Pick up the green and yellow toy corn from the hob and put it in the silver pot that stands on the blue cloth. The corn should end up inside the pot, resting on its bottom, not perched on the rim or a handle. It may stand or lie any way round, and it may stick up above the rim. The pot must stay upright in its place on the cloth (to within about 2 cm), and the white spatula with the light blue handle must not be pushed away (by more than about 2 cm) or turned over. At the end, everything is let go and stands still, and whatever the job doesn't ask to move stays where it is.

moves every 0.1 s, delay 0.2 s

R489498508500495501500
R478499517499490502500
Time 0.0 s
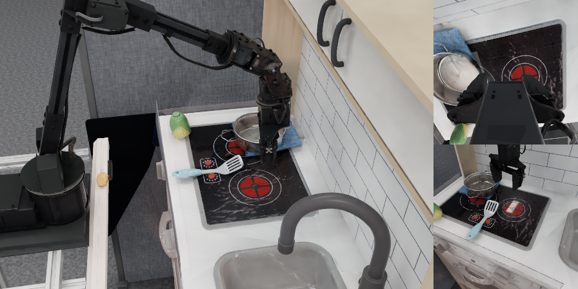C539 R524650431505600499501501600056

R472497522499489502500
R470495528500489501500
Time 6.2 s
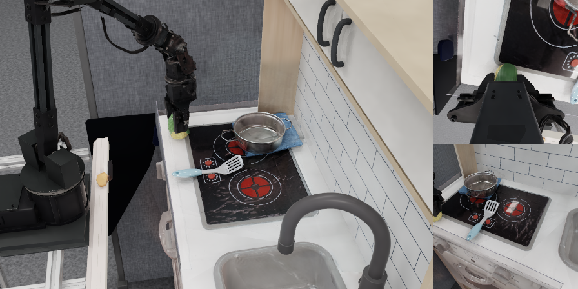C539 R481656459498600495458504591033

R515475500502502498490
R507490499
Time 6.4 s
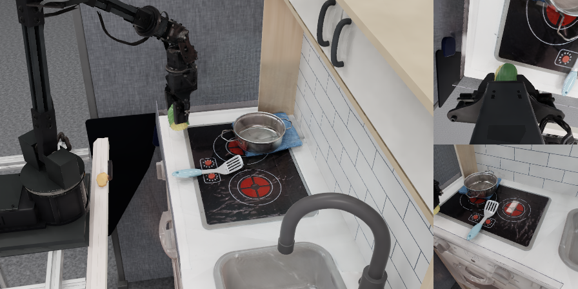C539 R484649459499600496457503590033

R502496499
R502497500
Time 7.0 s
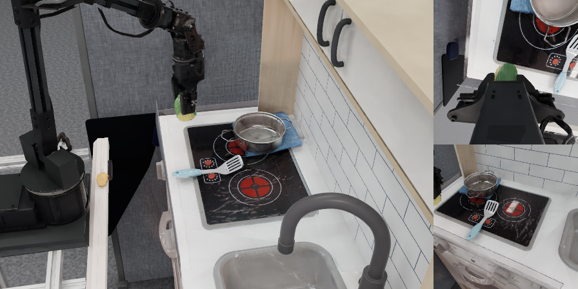C539 R486647459499600497458503591032

hold
hold
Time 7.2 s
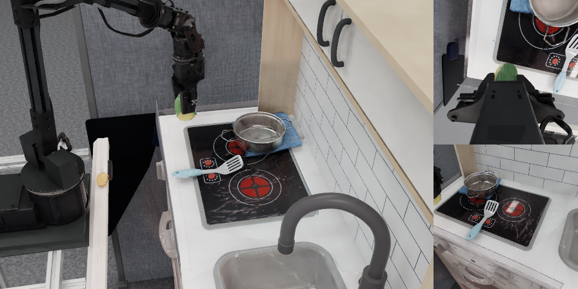C539 R486647459500600497459502591032

hold
R511500497
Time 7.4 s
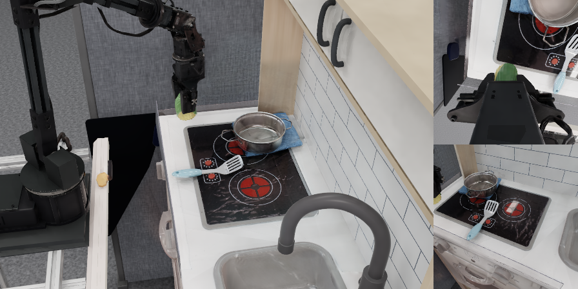C539 R486646459500600497459502591032

R522500495
R532501493
R535504490
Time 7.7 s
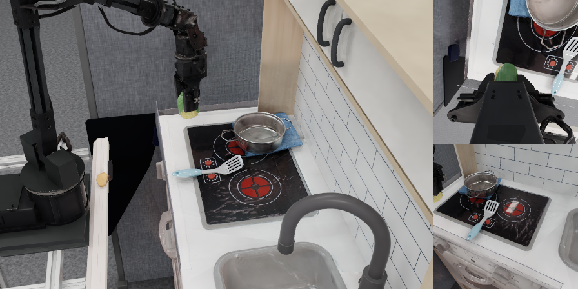C539 R490644459502600499458501591032

R529505491
R529505491
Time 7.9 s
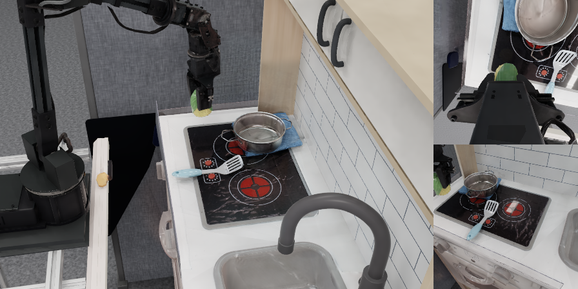C539 R497644458502600499458502591032

R533504491
R529505491
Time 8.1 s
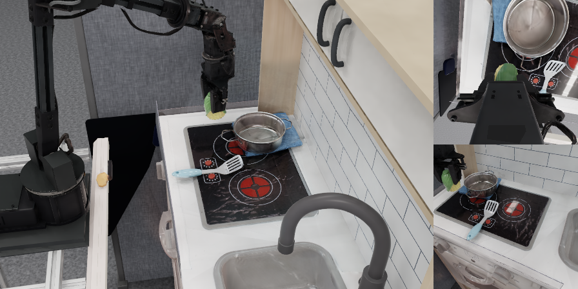C539 R502644456502600499458502591032

R528508491
R529510492
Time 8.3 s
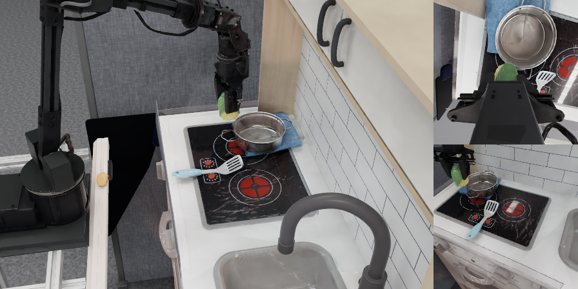C539 R509644455502600499459502591032

R526510493
R517516493
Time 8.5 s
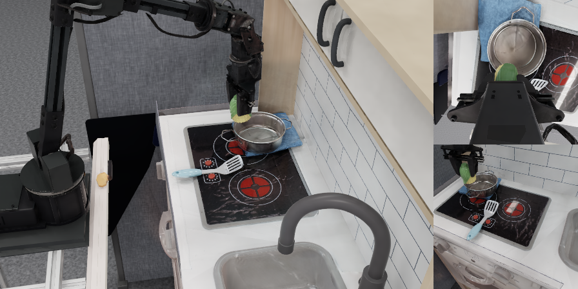C539 R515645454502600499458502591032

R511518495
R509518497
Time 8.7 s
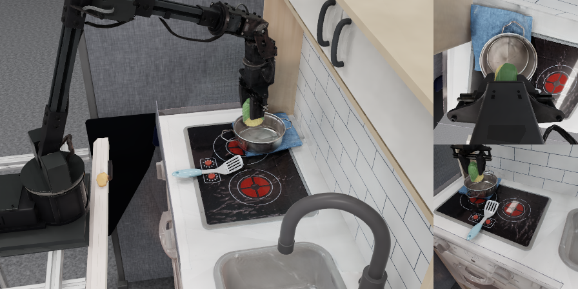C539 R518646453502600498459502591032

R506516499
R503514500
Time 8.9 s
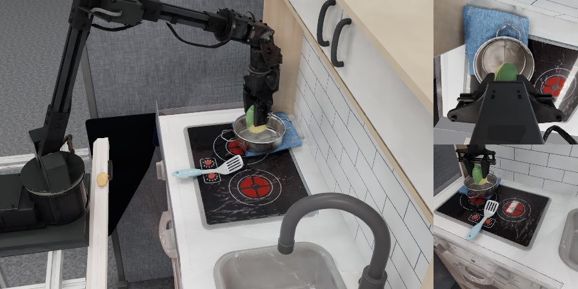C539 R520649451500600497459503591032

R501512500
R500512500
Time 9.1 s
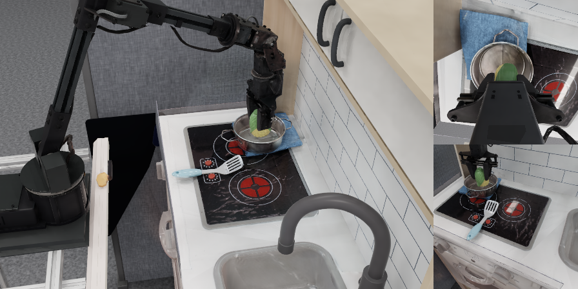C539 R521651451501600498459503591032

R500512500
R500512500
